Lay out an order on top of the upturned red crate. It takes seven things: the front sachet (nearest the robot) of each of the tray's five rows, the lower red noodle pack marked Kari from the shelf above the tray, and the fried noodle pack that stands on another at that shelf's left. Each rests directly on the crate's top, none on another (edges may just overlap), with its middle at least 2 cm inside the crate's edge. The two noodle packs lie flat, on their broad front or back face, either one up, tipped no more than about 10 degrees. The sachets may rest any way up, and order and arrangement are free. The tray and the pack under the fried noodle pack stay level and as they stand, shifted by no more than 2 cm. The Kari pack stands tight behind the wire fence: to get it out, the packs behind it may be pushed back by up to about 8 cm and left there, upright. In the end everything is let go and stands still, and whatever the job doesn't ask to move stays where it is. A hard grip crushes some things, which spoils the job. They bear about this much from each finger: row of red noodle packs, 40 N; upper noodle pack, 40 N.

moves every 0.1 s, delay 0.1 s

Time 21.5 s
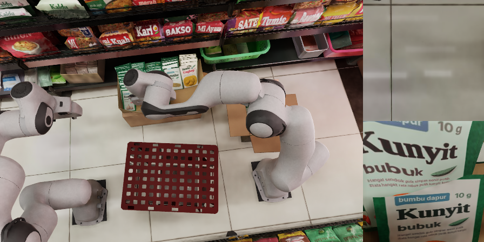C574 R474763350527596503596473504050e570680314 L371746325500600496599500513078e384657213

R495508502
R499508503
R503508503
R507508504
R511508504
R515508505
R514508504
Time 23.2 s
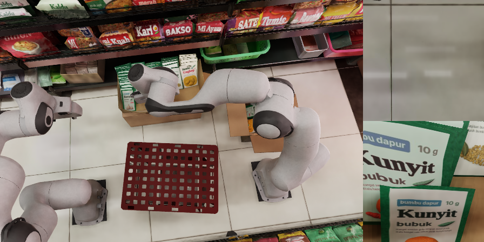C574 R478756352523597503596477517050e575675313 L371746325500600496599500513078e384657213

R506492504494474506500
R505496503494473506500
R505496503494473507500
R504494503495473507500
R504493503495473507500
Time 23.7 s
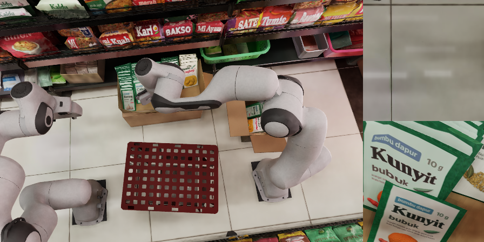C574 R480754355517599503586484548050e581672313 L371746325500600496599500513078e384657213

R504492503495473507500
R504491502495473507500
R504491503495473508500
R504491503495473508500
R504491503495473508500
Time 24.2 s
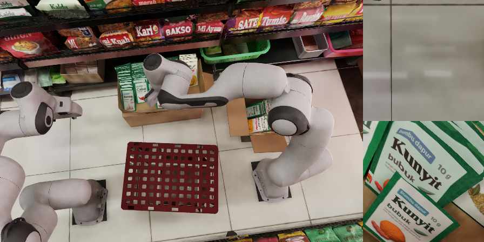C574 R483752357509600500566494575050e586669314 L371746325500600496599500513078e384657213

R504491503495473508500
R503491503495473508500
R503491504495473508500
R502491504495472508500
R502490504495473508500
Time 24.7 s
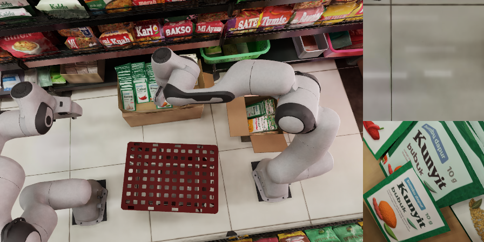C574 R486751359502600495538504592050e591668314 L371746325500600496599500513078e384657213

R500491503497480506500
R499491503497481506500
R499492503496479507500
R497492501496483506500
R498492503496482507500
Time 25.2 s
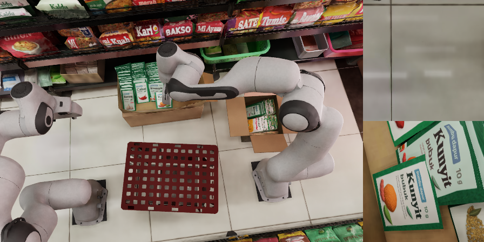C574 R488749360499600491512509599050e594667316 L371746325500600496599500513078e384657213

R499492504495479507500
R497493503496483506500
R496494502496489505500
R494496501497494503500
R493497499497496503500
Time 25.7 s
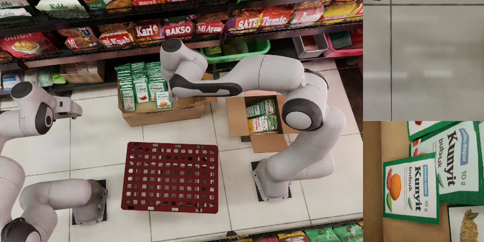C574 R490748362497599488494512599050e596667316 L371746325500600496599500513078e384657213

R493497499497497503500
R493497500497498503500
R494497501497498502500
R495497503
R496498503
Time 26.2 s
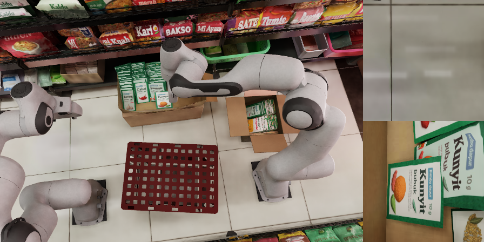C574 R489747361495599487491513599050e596667317 L371746325500600496599500513078e384657213

R497498502
hold
hold
hold
hold
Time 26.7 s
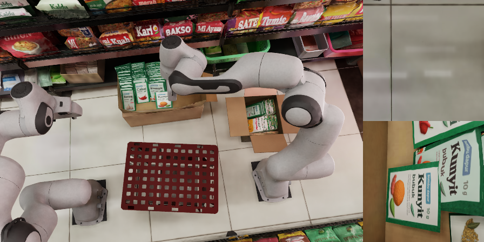C574 R488747362494599484490515598050e596669319 L371746325500600496599500513078e384657213

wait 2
R499512498500501500500
R498522497499502500500
R497529496
R496532496499502500500
R495530497
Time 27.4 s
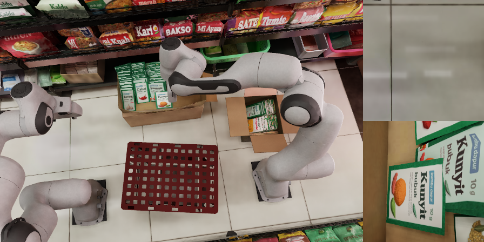C574 R488751361495598482490517598050e596670320 L371746325500600496599500513078e384657213

R496525498500503500500
R496521500501503500500
R497516501502503500500
R497514501503503501500
R497514500504503501500
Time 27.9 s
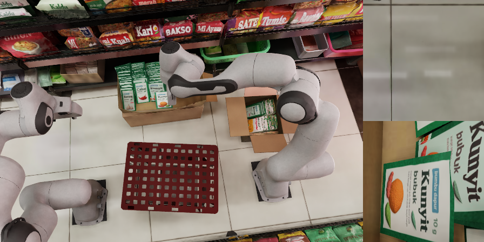C574 R487757359496598479490521597050e594672323 L371746325500600496599500513078e384657213

R497515499504503500500
R498515499504503500500
R498513500504503500500
R498510501504503500500
R499508502504503500500
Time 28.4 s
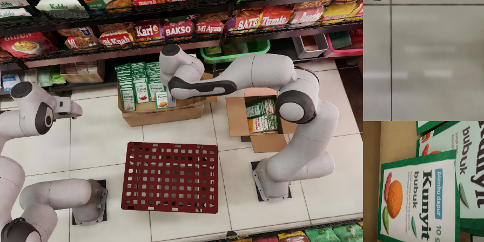C574 R487760358495598478490521597050e594673323 L371746325500600496599500513078e384657213

R499507503504503500500
R499507503504503500500
R499507503504503500500
R499506502503502500500
R499504500
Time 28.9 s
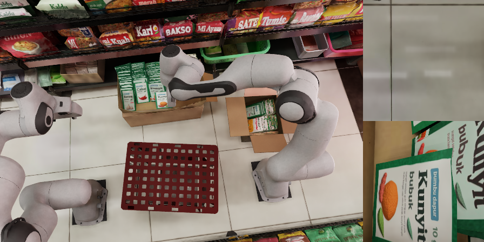C574 R487761359494598480491519598050e594673323 L371746325500600496599500513078e384657213

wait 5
R501499499
R501499497500498500500
R502499495
R502500493500496500500
R502499494501496500500
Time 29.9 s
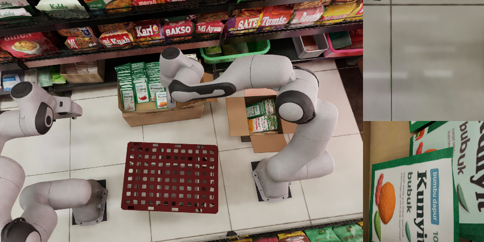C574 R486762359495598481492518598050e594673323 L371746325500600496599500513078e384657213

R502499495501497500500
R502498497
R502497498
R502495497
R503492496
R503490495
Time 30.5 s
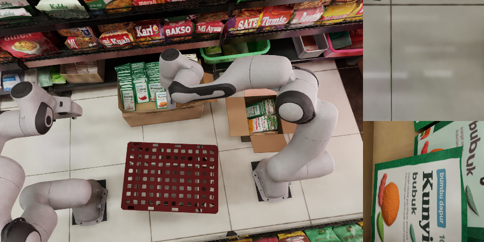C574 R486763358495598482491518598050e594673323 L371746325500600496599500513078e384657213

R504488494
R504487492
R505486491
R507484488
R508483486
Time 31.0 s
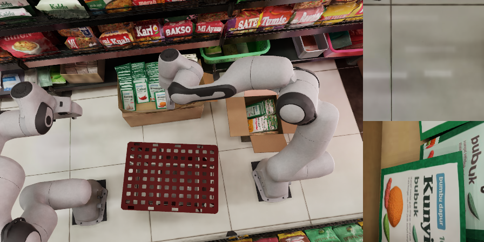C574 R485760357494598484490516598050e594672321 L371746325500600496599500513078e384657213

R509482484497499499500
R510481481497500499500
R511481479496500498500
R512481478496500498500
R512481478496500498495
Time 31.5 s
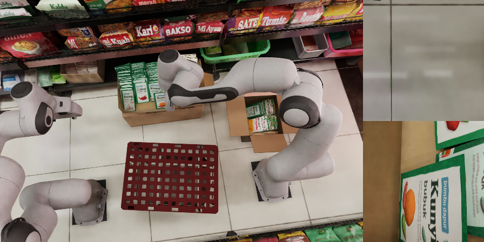C574 R485755353494599484489515598050e595669318 L371746325500600496599500513078e384657213

R512481478496500498495
R511487486496500498493
R510492495497500499493
R509497502497500499493
R508499505496500499493
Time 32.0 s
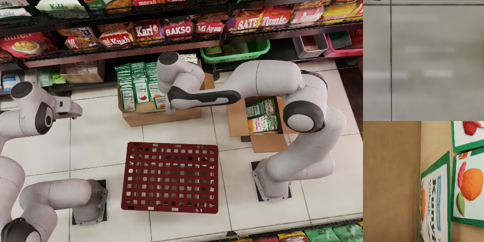C574 R486751348495598484489516598032e596666315 L371746325500600496599500513078e384657213

R507499504496500499493
R506498502496499499493
R504497500496499500493
R503497498496499500493
R503497498496499500495
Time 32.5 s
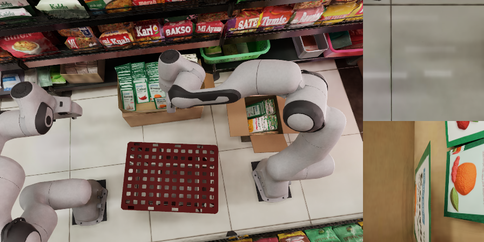C574 R487752350495599484490516598011e596666315 L371746325500600496599500513078e384657213

R503497498496499500495
R503496498496499500496
R503497500
R502498501
R501498500
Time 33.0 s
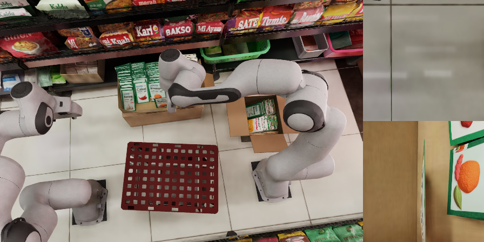C574 R487752350495598481489519598002e596666315 L371746325500600496599500513078e384657213

R499486501499499500507
R499474502
R500461502
R501453502
R503446496
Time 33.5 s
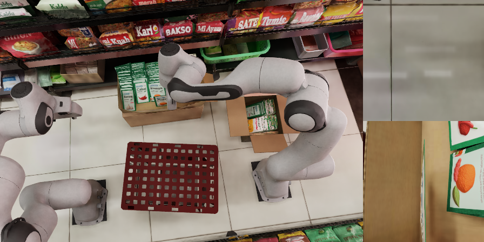C574 R487745350495597478488521597002e597665314 L371746325500600496599500513078e384657213

R504441490
R505438485503501499500
R506437482504501499500
R506456488504501499500
R505476494504501499500
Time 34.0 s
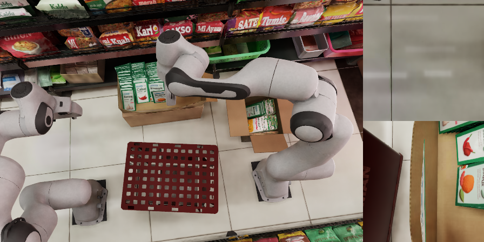C574 R487723346495597477488522597002e598661307 L371746325500600496599500513078e384657213

R504493499
R504502501
R503504502
R503504502
R502504501
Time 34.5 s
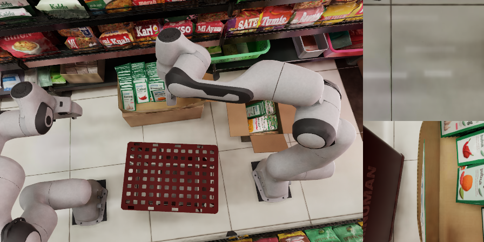C574 R488719345495598480489520597002e598659303 L371746325500600496599500513078e384657213

R501503500
hold
hold
hold
hold
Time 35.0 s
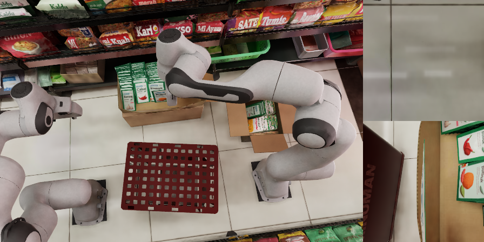C574 R489720345496598479489520597002e598659303 L371746325500600496599500513078e384657213

hold
hold
hold
hold
hold
hold
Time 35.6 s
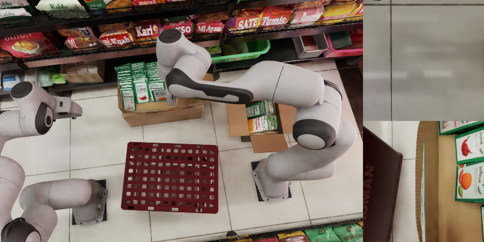C574 R489719345495598480489519598002e598659302 L371746325500600496599500513078e384657213

hold
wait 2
R496499485497500500500
R492498471494501500500
R489497458492501500500
R492497465494501499500
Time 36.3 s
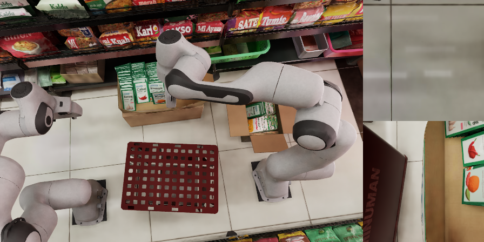C574 R487719341494597476489523597002e598658301 L371746325500600496599500513078e384657213

R492496463494502498500
R492496460493504497500
R491496454492504497500
R494496464494503497500
R494496462494503497500
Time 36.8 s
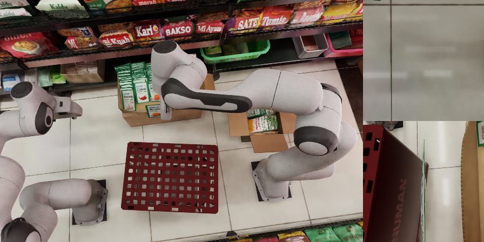C574 R483718327493595468490531594002e597657298 L371746325500600496599500513078e384657213

R494496460493503497500
R492496454491504497500
R494496464493503497500
R493496463493503497500
R492496460493503497500
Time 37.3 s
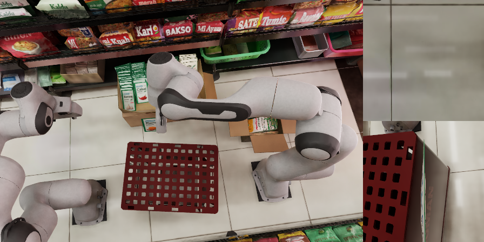C574 R480718313493591460492540591002e597657295 L371746325500600496599500513078e384657213

R490496454491504497500
R493497464493503497500
R492497462494503498500
R490497460493503498500
R488496454492504498500
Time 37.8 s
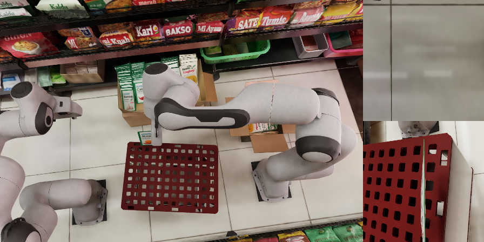C574 R477717300494588452494547588002e596656294 L371746325500600496599500513078e384657213

R491497464494503498500
R490497462493503498500
R489497460492503499500
R487496454491504499500
R490497463493503498500
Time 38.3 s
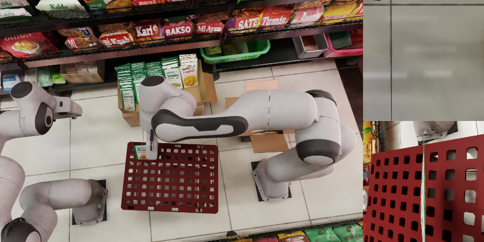C574 R474717285492583444496556583002e595656292 L371746325500600496599500513078e384657213

R490497461492503498500
R489496459491503498500
R487496453489503498500
R489496462491502498500
R488496460490501498500
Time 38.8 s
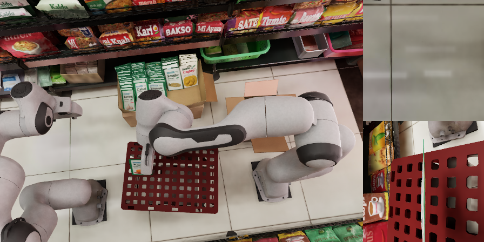C574 R471717273491579439499561579002e593656290 L371746325500600496599500513078e384657213

R487496457489502498500
R485496452487502499500
R488497462489501498500
R490505467490501498500
R491510472490501498500
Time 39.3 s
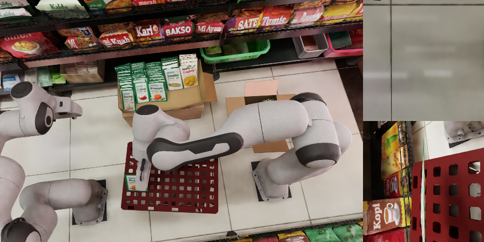C574 R467718257489574434501567575002e591657290 L371746325500600496599500513078e384657213

R491513474490501498500
R493511478491500498500
R494510483493500498500
R495509487494500498500
R495508490495500498500
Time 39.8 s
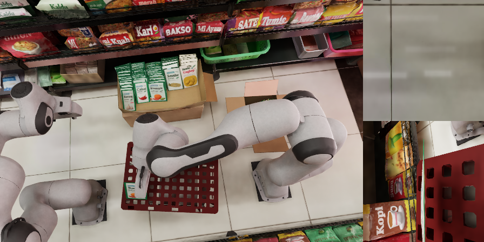C574 R466723251489571430502570571002e588659293 L371746325500600496599500513078e384657213

R495507490495499498500
R495506490496499499500
R495506491496499499500
R496507491496499499500
R496506491496498499500
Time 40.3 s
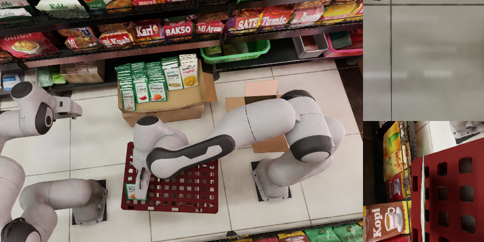C574 R466727250489570430503571571002e587660294 L371746325500600496599500513078e384657213

R496503492496498499500
R495500492496498500500
R495499493497498500500
R495498493497498500500
R496498493497498500500
